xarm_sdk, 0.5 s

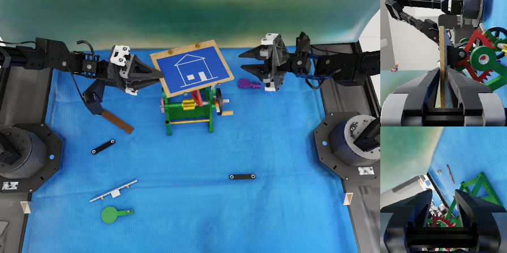R 237 -173 128, 42 78 -46, -49 -22 -84, 29. L 139 70 211, -24 -97 0, 1 0 -100, 7. Camera -207 3 771, 36 -1 -93, -3 -100 0
right.set_servo_cartesian([236.6, -173.4, 128.1, -118.5, 17.0, -37.5])
right.set_gripper_position(372)
left.set_servo_cartesian([139.3, 70.2, 211.0, -89.8, 0.4, 165.9])
left.set_gripper_position(84)

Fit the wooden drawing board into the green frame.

right.set_servo_cartesian([203.7, -148.0, 155.8, -100.1, 13.0, -18.3])
right.set_gripper_position(328)
left.set_servo_cartesian([139.4, 70.2, 210.8, -89.8, 0.4, 166.0])
left.set_gripper_position(0)
